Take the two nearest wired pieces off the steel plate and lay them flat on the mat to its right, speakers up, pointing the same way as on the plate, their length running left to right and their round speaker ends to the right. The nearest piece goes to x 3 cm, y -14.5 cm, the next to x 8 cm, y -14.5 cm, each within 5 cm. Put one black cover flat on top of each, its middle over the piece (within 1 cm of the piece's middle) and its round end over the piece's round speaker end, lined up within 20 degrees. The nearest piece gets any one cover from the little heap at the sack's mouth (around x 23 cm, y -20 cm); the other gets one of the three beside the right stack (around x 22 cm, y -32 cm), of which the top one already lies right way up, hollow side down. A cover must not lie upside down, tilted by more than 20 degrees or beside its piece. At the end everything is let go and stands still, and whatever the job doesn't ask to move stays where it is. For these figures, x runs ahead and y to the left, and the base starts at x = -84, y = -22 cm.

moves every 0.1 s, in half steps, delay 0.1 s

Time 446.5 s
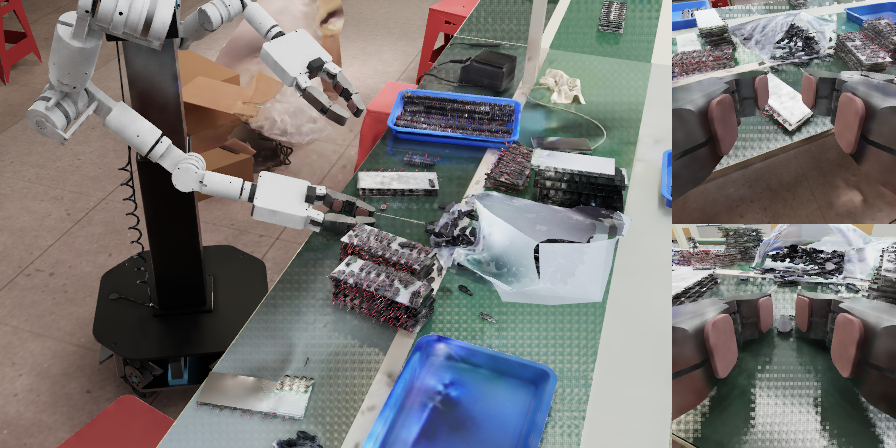C534 R518778668597525496495504400034e347705693 L508740730566546441432504427047e381731842 E500528

hold
hold
hold
hold
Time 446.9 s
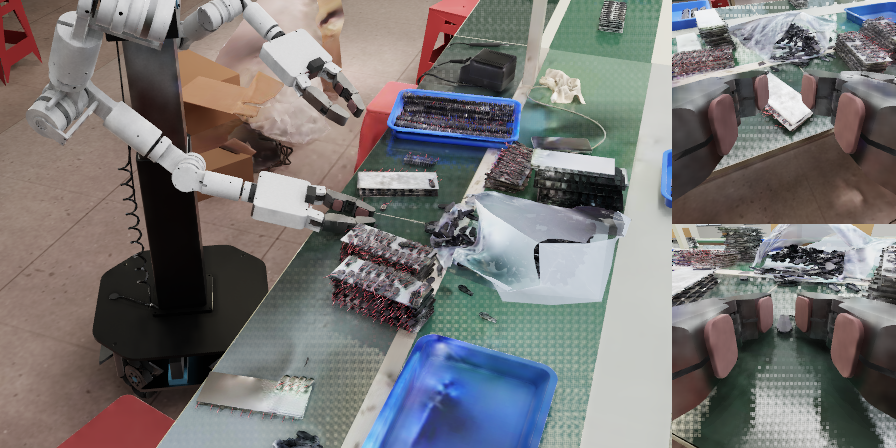C534 R518778668597525496495504400034e347705693 L508740730566546441432504427047e381731842 E500528

hold
hold
hold
hold
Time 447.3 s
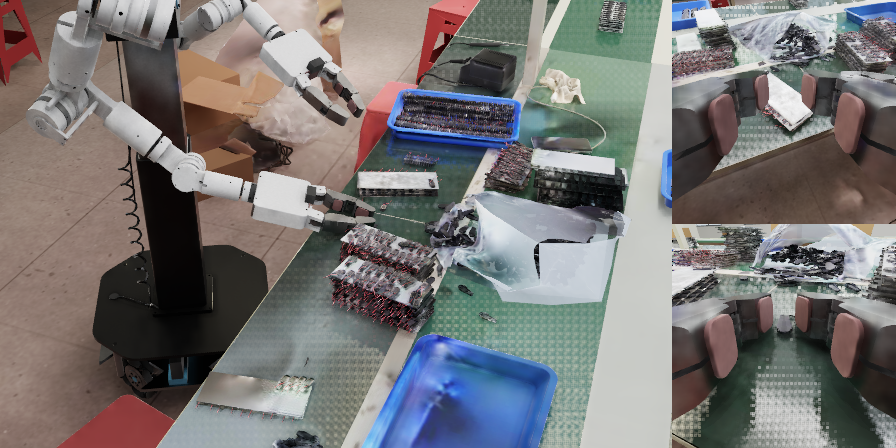C534 R518778668597525496495504400034e347705693 L508740730566546441432504427046e381731842 E500528

hold
hold
hold
hold
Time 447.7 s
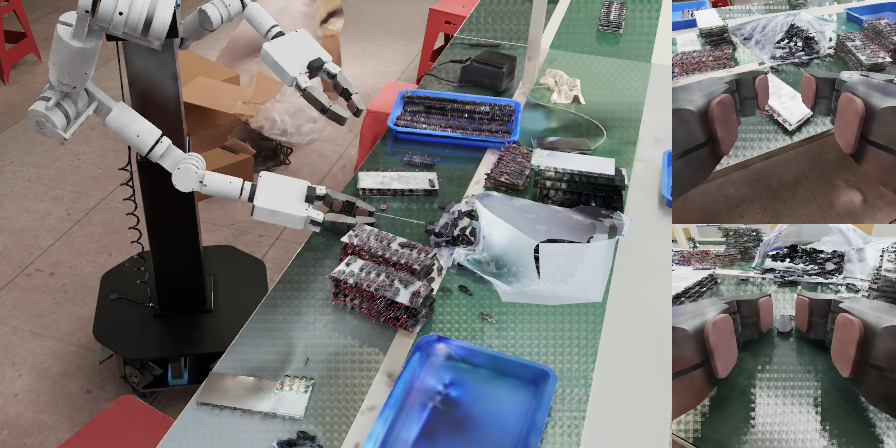C534 R518778668597525496495504400034e347705693 L508740730566546441432504427046e381731842 E500528

hold
hold
hold
hold
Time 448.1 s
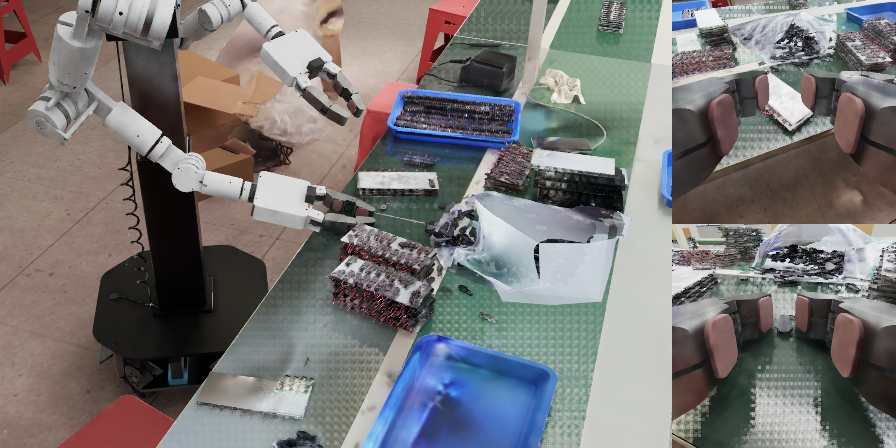C534 R518778668597525496495504400034e347705693 L508740730566546441432504427046e381731842 E500528

hold
hold
hold
hold
